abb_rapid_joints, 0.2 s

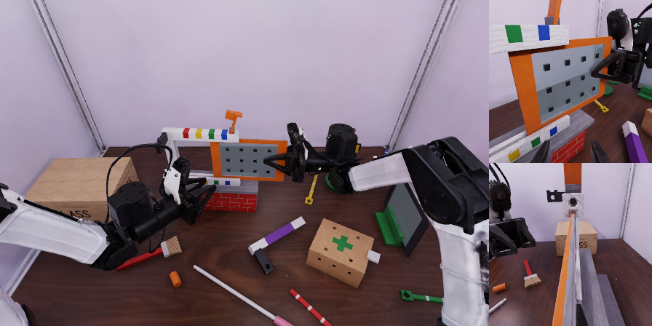R joints 22 121 72 47 -65 -2, 414 -69 199, 6 100 -1, 100 -6 1, 4. L joints -45 95 33 61 -1 0, 323 85 194, 72 -69 -2, -69 -72 0, 34. Camera -158 -20 663, 77 2 -64, 2 -100 -1
T_ROB_R: MoveAbsJ [22.0,121.2,72.1,47.3,-64.5,-1.7], vmax, fine, tool0;
T_ROB_R: g_MoveTo 4.1;
T_ROB_L: MoveAbsJ [-44.6,94.6,32.6,60.8,-0.6,0.1], vmax, fine, tool0;
T_ROB_L: g_MoveTo 33.7;

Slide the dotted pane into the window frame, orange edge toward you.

T_ROB_R: MoveAbsJ [24.3,122.6,74.7,43.8,-61.2,-1.8], vmax, fine, tool0;
T_ROB_R: g_MoveTo 0.5;
T_ROB_L: g_MoveTo 33.5;
